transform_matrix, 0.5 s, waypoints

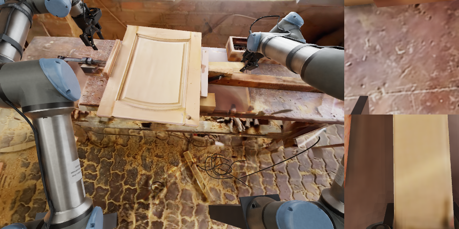R 732 -469 33, 2 37 -93, 100 -6 0, 43. L 854 305 99, -6 -23 -97, -97 26 0, 79. Camera 76 0 761, 46 -7 -89, -7 -100 4
right matrix: 0.060 0.998 0.020 0.732 0.925 -0.064 0.374 -0.469 0.375 -0.004 -0.927 0.033; gripper: 0.043
left matrix: -0.254 -0.965 -0.062 0.854 -0.938 0.261 -0.228 0.305 0.236 0.000 -0.972 0.099; gripper: 0.079

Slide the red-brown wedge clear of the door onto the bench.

right matrix: 0.044 0.999 0.019 0.747 0.926 -0.048 0.373 -0.361 0.374 0.001 -0.927 0.036; gripper: 0.002
